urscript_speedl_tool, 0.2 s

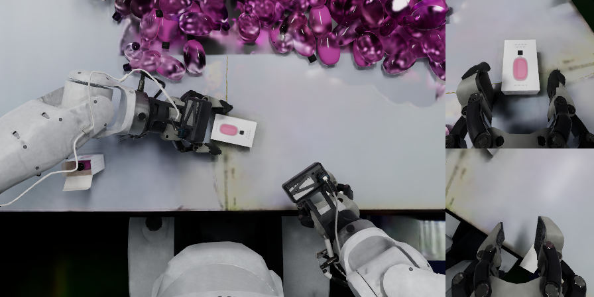R 147 811 -160, -34 85 40, 82 6 57, 44. L -12 836 -59, 90 40 -19, -20 0 -98, 72. Camera 863, -1 99 -12, 100 1 0

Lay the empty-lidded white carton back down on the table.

speedl(in_tool([-0.086, 0.047, -0.023, -0.38, -0.21, 0.55]), a=5) # right
rq_move(160) # right
speedl(in_tool([0.002, -0.001, -0.007, -0.01, 0.01, -0.01]), a=5) # left
rq_move(96) # left
